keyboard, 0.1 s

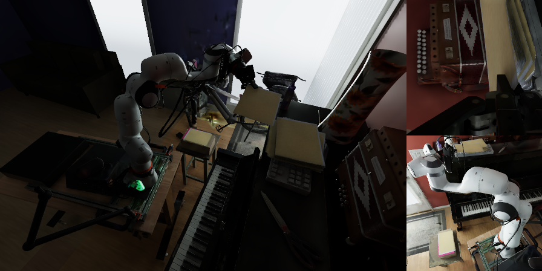R 229 402 719, 36 14 -92, -6 99 13, 4. Camera 1102, 0 70 71, 100 0 0

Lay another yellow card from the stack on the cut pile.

> d6 r1 s8 x4
